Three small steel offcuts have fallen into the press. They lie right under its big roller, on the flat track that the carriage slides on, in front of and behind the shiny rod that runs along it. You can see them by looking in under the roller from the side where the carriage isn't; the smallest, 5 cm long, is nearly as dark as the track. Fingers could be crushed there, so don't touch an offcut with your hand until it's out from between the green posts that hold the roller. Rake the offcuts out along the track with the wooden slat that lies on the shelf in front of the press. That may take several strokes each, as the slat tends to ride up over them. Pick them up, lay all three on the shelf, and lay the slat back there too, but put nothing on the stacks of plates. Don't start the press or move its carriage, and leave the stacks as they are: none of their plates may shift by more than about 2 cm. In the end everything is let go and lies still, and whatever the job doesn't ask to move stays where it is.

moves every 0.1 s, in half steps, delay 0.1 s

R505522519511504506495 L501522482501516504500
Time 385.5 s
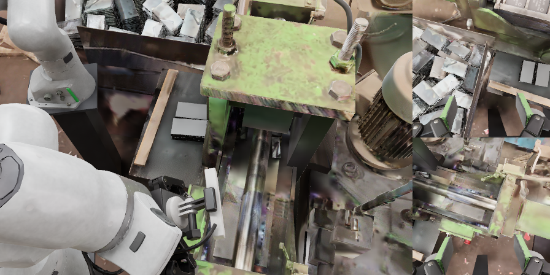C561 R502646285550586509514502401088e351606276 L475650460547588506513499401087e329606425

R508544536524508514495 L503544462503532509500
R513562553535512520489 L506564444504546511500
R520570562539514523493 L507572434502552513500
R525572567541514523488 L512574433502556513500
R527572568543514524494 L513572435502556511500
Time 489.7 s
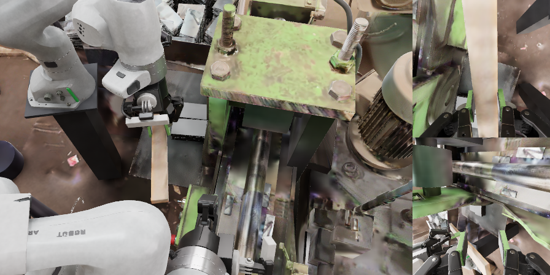C561 R507668304516569571496572431048e381589258 L474689358505597477400503491035e386579442

R511548530468518497500 L479540574508512499490
R504540523474512498500 L484530556506508499490
R504542521474512499500 L483530560506508501490
R507544519469512501500 L483532564506510501490
R512550522465514502500 L481540574508512501490
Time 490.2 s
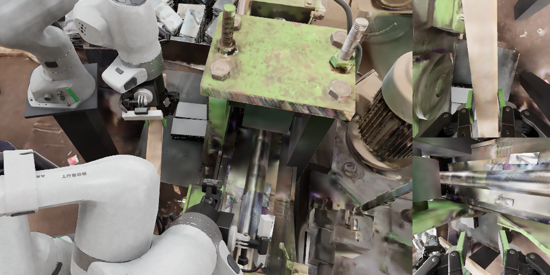C561 R510673311525577558489562422048e380588262 L471697370503599483400503497035e383579444

R509544516471510503500 L488528559506508499490
R512550510468506507500 L485530560506508499490
R518554503465504512500 L483532562506510499490
R524560504461506514500 L481538572508512499490
R522552502467504513500 L486528556504508501490
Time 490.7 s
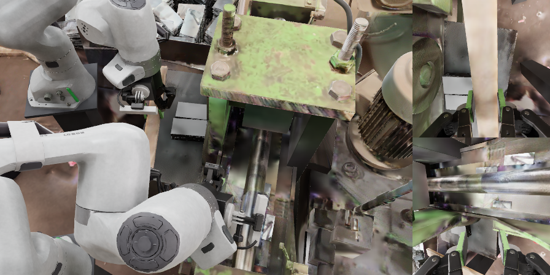C561 R510678316527586544483549415048e382586267 L467705382502599489400502505036e381580446

R525548498467500517508 L485530560504508501490
R525544494466496519507 L485532564506510499490
R526544492464496522507 L483538574508512499490
R519538493472496522500 L486526554506508499490
R519540493469494525500 L487532553504508501490
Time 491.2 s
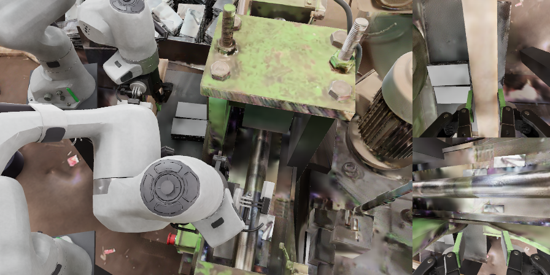C561 R513683317522593529479533408056e390582275 L463713394500600495401501511036e380580447

R518542491467494527500 L488540555504508501490
R518542491465494528500 L488544557504508501490
R519544495460494532508 L490560555506508501490
R521548496458492533508 L493572552506506501490
R521544496464494530508 L497566538506504501490
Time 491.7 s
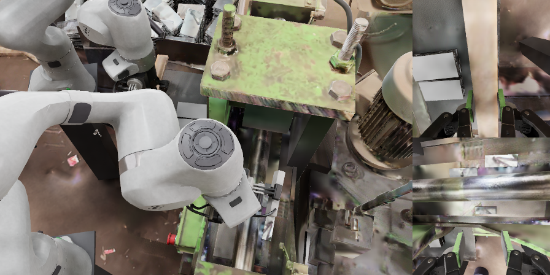C561 R514687317510599511478513403063e399580280 L460721403501600498401502517036e381580445

R519538493476494522500 L503578529506504503490
R516530491483496517500 L506586523506502503490
R509524485488496512500 L511570518505502505490
R502518486490496510500 L511574516505500505490
R498516487490496510500 L514570513503500505490
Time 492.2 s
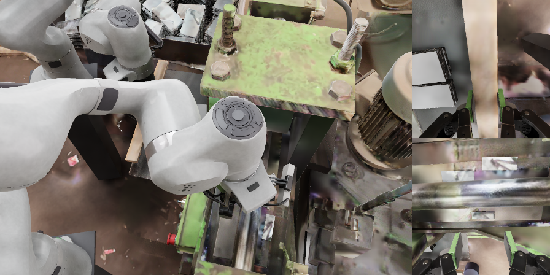C561 R517689318504600504478505403063e408579284 L458733406502600499402502518036e391579439

R498516489490496510500 L517566509
R501516492492498509500 L515552509
R505514497495498505500 L515546505503498505490
R504510499 L516542501
R502504500 L516538499
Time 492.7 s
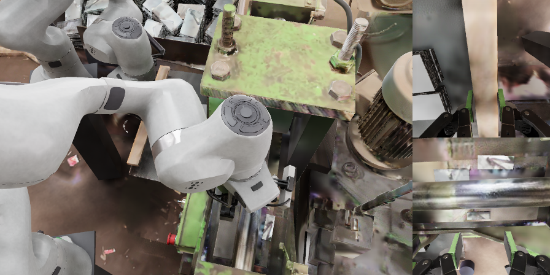C561 R517691316500600500479500402063e410579285 L458740407502600499402502520036e402580432

L514538500
R498496500 L514538502
R496494499 L514536502
R496496499 L514536502
R496496499 L512534500
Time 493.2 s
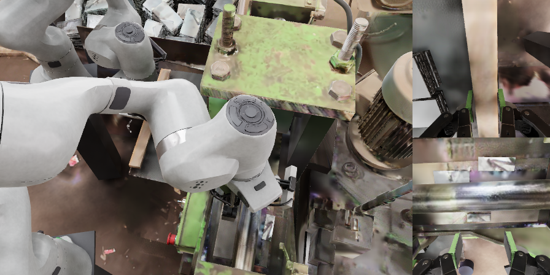C561 R517692316499600500480500402063e412579286 L459744407501600499402502519036e408581429

R496496499 L513528498
R496496499 L512524500
R496496499 L512518502
R496496499 L513516504
R496496499 L511514504
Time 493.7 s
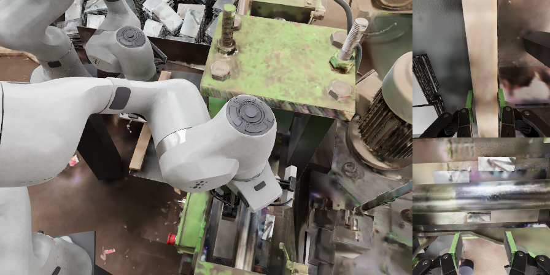C561 R517692316499600500480500402063e412579286 L459746407501600499402501520036e411582426

R496496499 L511514504
R496498499 L510514504
R494500499 L508512503
R494502499 L504508501
R496504499
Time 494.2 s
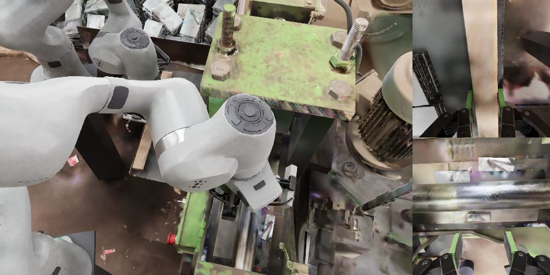C561 R517691316500600500480500402063e411579286 L460748407500600500402500518036e413583425

R498502500
hold
hold
hold
L498498498500500500524
L498498498500500500524
